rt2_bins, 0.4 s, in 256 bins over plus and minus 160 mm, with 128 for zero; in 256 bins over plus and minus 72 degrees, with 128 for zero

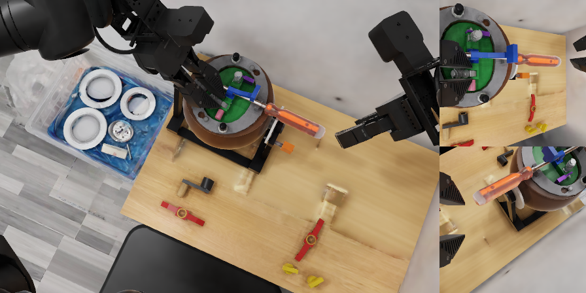R 467 -142 237, -7 24 -97, 82 -55 -19, 43. L 431 110 217, -2 -59 -81, -100 3 0, 15. Camera 211 -4 884, 21 9 -97, 42 -91 0

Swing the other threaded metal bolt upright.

0 128 128 128 128 128 128 152 128 128 128 128 128 128 238
